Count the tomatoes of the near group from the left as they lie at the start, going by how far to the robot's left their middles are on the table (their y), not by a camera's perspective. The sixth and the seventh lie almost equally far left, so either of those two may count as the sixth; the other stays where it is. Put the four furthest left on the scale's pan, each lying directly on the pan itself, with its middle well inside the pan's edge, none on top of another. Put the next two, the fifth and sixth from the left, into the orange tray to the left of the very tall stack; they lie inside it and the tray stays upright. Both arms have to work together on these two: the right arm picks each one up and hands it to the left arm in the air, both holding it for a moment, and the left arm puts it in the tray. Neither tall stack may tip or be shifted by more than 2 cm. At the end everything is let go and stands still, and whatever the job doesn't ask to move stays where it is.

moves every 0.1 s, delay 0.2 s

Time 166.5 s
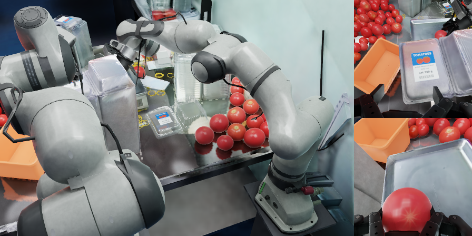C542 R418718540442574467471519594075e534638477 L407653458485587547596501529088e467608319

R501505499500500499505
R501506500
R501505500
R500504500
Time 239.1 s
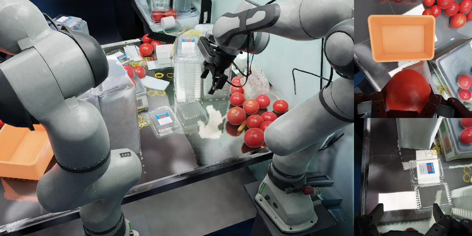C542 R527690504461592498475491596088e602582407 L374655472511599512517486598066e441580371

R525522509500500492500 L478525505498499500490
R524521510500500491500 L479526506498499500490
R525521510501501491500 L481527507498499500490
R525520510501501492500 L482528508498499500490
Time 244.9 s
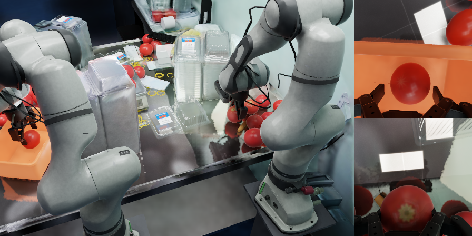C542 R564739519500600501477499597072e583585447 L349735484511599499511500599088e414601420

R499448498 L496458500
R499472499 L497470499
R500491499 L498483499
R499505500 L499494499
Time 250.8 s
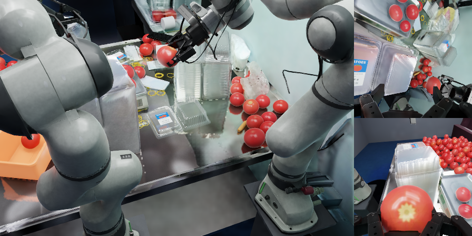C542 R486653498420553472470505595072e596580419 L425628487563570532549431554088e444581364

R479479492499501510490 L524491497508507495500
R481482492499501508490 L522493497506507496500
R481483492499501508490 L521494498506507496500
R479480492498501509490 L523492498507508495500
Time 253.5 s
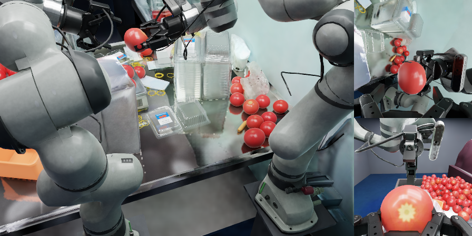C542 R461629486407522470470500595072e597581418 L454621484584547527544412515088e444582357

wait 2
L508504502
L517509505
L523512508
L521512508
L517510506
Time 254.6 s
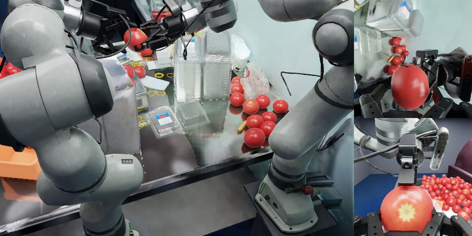C542 R461629486407521471470500595072e597581418 L466627488584547527544412515088e445582357

L507504502
L507504502
L504502502
L504502502
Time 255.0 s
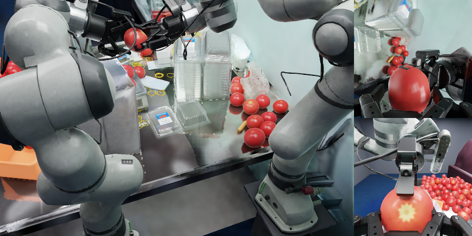C542 R461629486407521471470500595072e596581418 L469629488584547527544412515088e445582357

L505503502
L505503502
L503502502
hold
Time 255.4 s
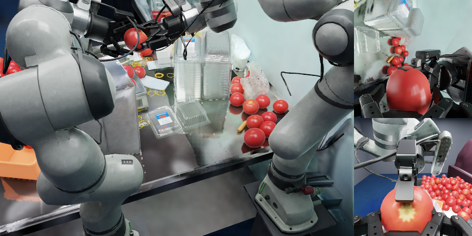C542 R461629486407521471470500595072e596581418 L470630489584547527544412515088e445582357

L500499501500500500460
L500499501500500500460
L500500500500500500460
L500500500500500500460
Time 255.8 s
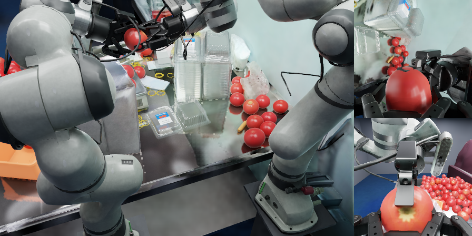C542 R461629486407521471470500595072e596581418 L471630489584547527544412515075e445582357

L501500500500500500460
L501500500500500500460
L501500500500500500460
L501500500500500500460
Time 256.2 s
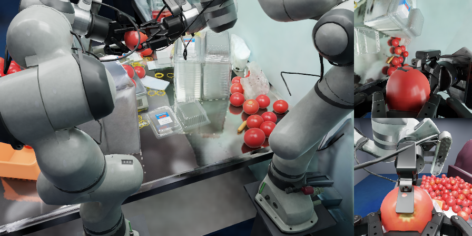C542 R461629486407521471470500595072e597580418 L471630489584547527544412515064e445582357

hold
hold
R500500499499500500517
R500499499499500500517
R500499500499500500517
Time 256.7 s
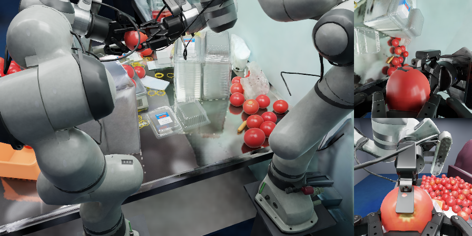C542 R461629486407521471470500595072e597580418 L471630489584547527544412515064e445582357

R501501501500500500510
R514501506 L484493496500500501490
R526499510 L472489491
R532497511 L467488488499500502490
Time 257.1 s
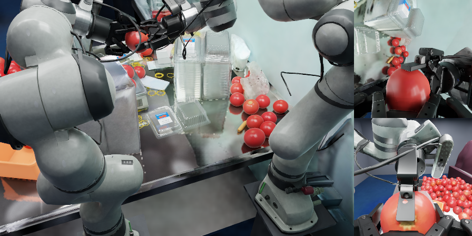C542 R461628486407521470469500595088e597581418 L471630489584547527545412515064e445582357

R531497508 L470495487498500505490
R529498508 L470501488498501508490
R530498509 L468502488498501508490
R529497508 L467503488498500508490
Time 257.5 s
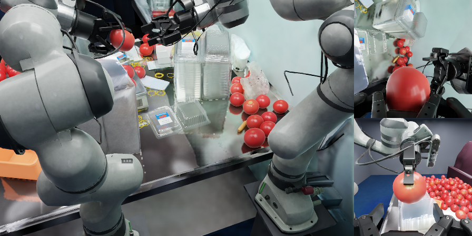C542 R473625490407520470470500595088e601581415 L457627485581553527551415516064e445583356

R525499506 L468507489498500510490
R515502504 L467507489498501510490
R508503502 L467506488498501509490
R502504499 L467506488498500509490
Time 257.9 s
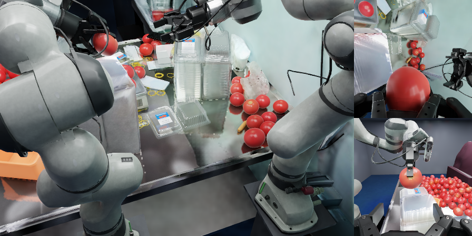C542 R482623493407520470470500595088e603582413 L443629480573564526561423518064e445583356

R502504500 L467507489498500510490
R502503501 L467506488498501510490
R502503501 L466506487498501510490
R502503501 L466507488497500509490
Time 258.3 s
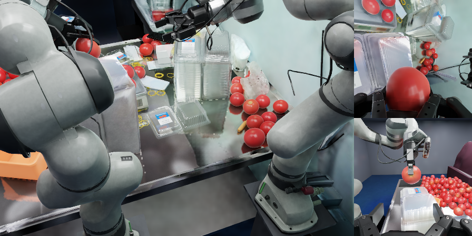C542 R482623492407520470469500595088e604582413 L432631476565572524570431519064e445583356

R502503501 L467507488497500509490
R502503501 L467507488498501510490
R502503500 L466507488498500510490
R502502501 L466508489498500509490
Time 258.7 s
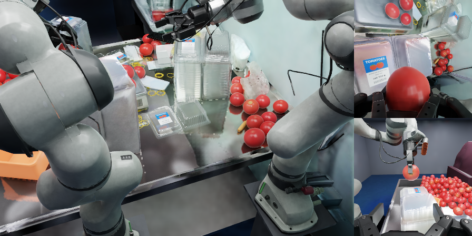C542 R482624493407521470469500595088e604582413 L417634470553582522580443521064e446582357

L467509489498500509490
L467511490498500510490
L467512490498500510490
L468514490498501510490
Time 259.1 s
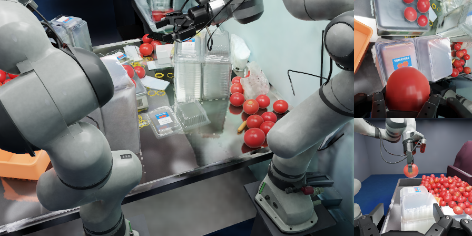C542 R482624493407521470470500595088e604582413 L403638466541589520586455523064e446582357

L468515491498501510490
L469517492498500510490
L470518492498500509490
L470520492498500509490
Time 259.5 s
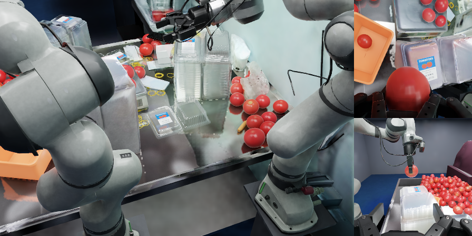C542 R482624493407521470470500595088e604582413 L391644462528594518592468524064e446582358

L470521493498500510490
L472522493497500509490
L473524494497500507490
L474525495497501504490
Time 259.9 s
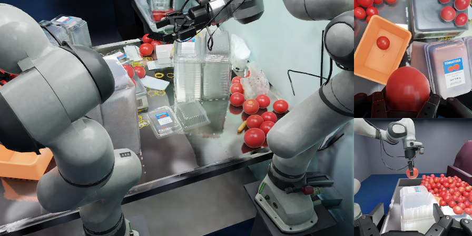C542 R482624493407521470470500595088e604582413 L380651460517597515595479525064e446582359

L474526496498501503490
L477527496498501503490
L477527497498501503490
L479528497497501503490
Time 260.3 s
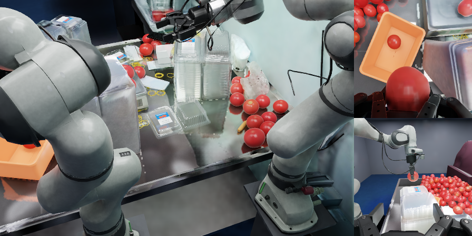C542 R482624493407521470470500595088e604582413 L369663458511599512596486525064e444581363

L479529498497501503490
L482530499497501503490
L483531499497501502490
L483531499497501503490
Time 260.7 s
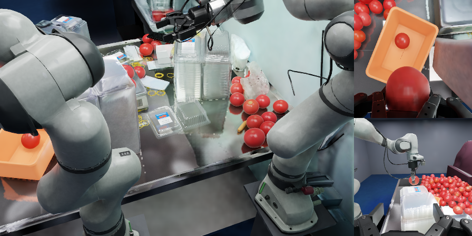C542 R482624493407521470470500595088e604582413 L362675457508599508597490524064e440581370

L484532500497501503490
L486532501498501503490
L487532501498501502490
L491519501
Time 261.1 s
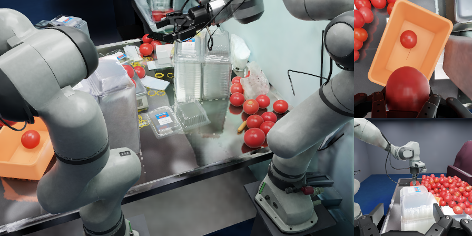C542 R482624493407521470470500595088e604582413 L357686457505600505597494524064e437581376

L493516501498501502490
L493514501
L493519500498501502490
L494516501
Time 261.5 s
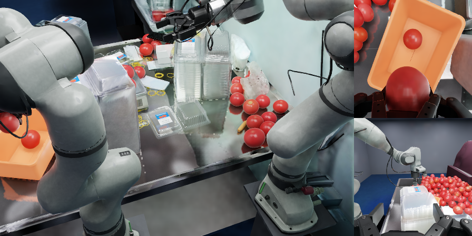C542 R482624493407521470470500595088e604582413 L353695458502600503597497523064e433581382

L495509500
L496507500499500501490
L496509500
L496509500
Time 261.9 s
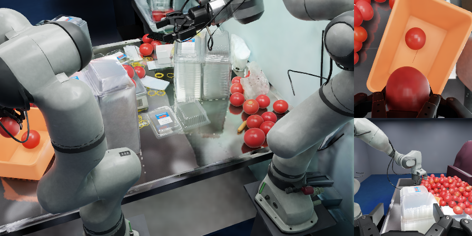C542 R482624493407521470470500595088e604582413 L352700458501600502597499523064e432582385

L496508500
L497507500499501501490
L497507500
L498504500
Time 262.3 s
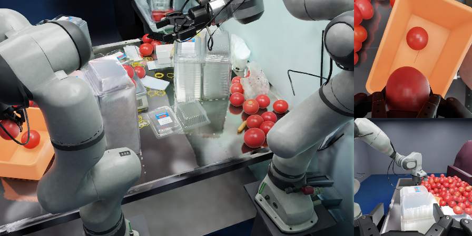C542 R482624493407521470470500595088e604582413 L351704458500600501597500523064e430582387

L498501500
hold
hold
hold
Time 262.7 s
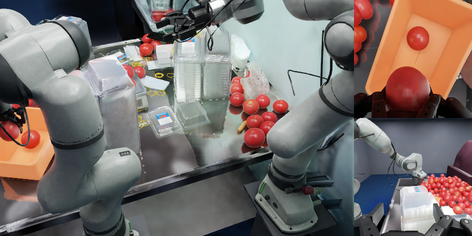C542 R482624493407521470470500595088e604582413 L350705458500600500597500522064e429583389

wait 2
L500513499
L501525500
L501534501
L501533502
L501530502
L501531501
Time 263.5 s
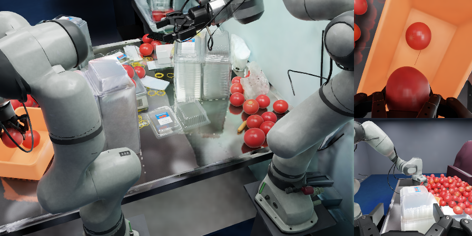C542 R482624493407521470470500595088e604582413 L351716458500600499597500522064e427585395

L501532501
L501530501
L500517501
L500514501
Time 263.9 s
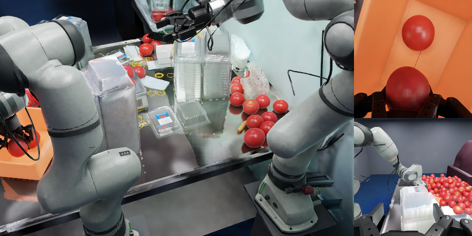C542 R482624493407521470470500595088e604582413 L351727458500600499597500522064e424587401

L500513501
L500517500
L500512501
L500507501
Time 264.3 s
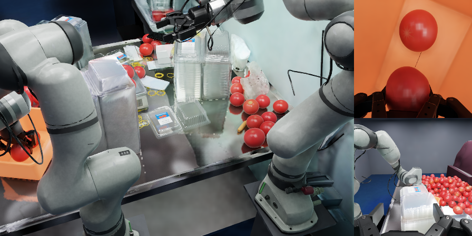C542 R482624493407521470470500595088e604582413 L351735458500600500597500522064e421590405

L500506501
L500509500
L500509500
L500504501
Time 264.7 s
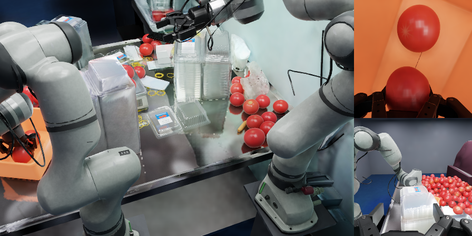C542 R482624493407521470470500595088e604582413 L351738458500600500597500522064e420591408

L500504501
L500506501
L500507500
L499503500500500500524
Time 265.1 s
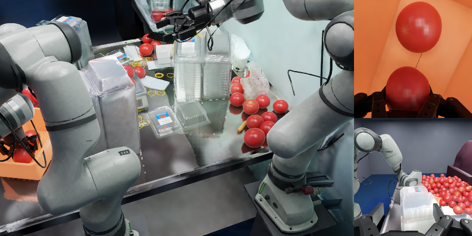C542 R482624493407521470470500595088e604582413 L351740458500600500597500522064e419592409

L500499501500500500524
L500499500500500500524
L501500499500500500517
L501500498500500500508
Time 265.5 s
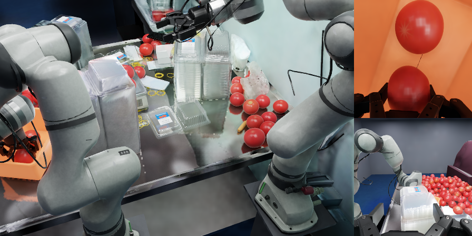C542 R482624493407521470470500595088e604582413 L351741459500600500598500522075e418593410

hold
hold
hold
hold
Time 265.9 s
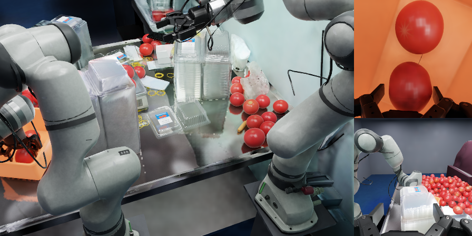C542 R482624493407521470470500595088e604582413 L351741459500600500598500522088e418593410

hold
hold
hold
hold
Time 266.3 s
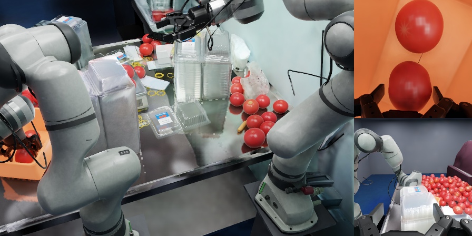C542 R482624493407521470470500595088e604582413 L351741458500600500598500522088e419592409

L500484500
L500469500
L502451500
L502448499
L502449499
L501449499
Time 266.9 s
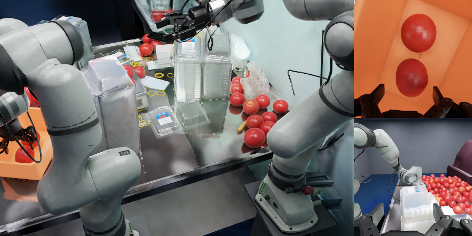C542 R482624493407521470470500595088e604582413 L351727459499600500598500522088e423588401

L501454500
L501460500
L501481500
L501495500
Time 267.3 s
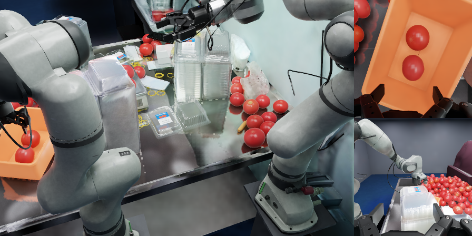C542 R482624493407521470470500595088e604582413 L351707458499600500598501522088e429583390

L500504501
L499502502
hold
hold
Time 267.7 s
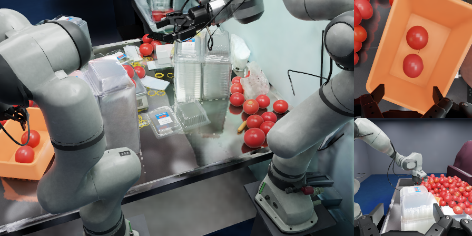C542 R482624493407521470470500595088e604582413 L351703458499600500598501522088e431582387

hold
hold
hold
hold
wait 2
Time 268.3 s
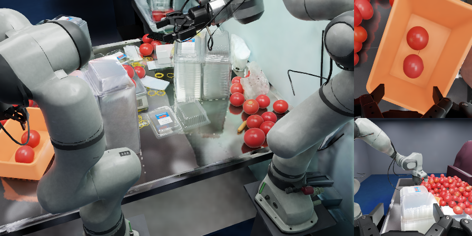C542 R482624493407521470470500595088e604582413 L351703458499600500598501522088e430582388

hold
hold
hold
hold
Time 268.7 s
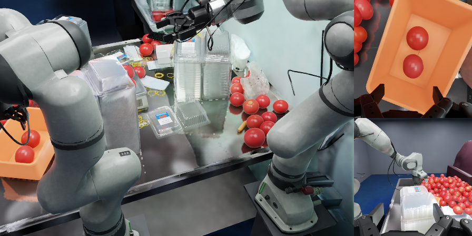C542 R482624493407521470470500595088e604582413 L351703458500600500597500522088e430582388

hold
hold
hold
hold
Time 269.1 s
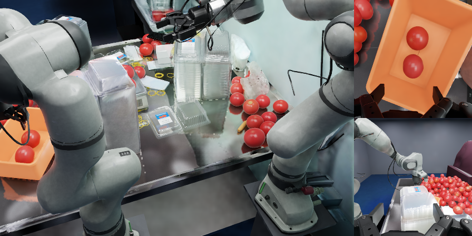C542 R482624493407521470470500595088e604582413 L351704458500600500597500522088e430582388

hold
hold
hold
hold
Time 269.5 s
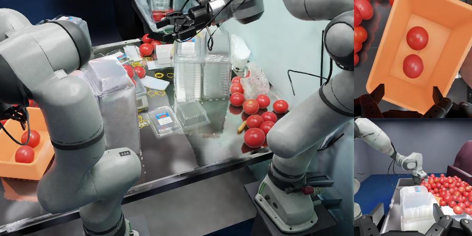C542 R482624493407521470470500595088e604582413 L351704458500600500597500522088e430582388

done
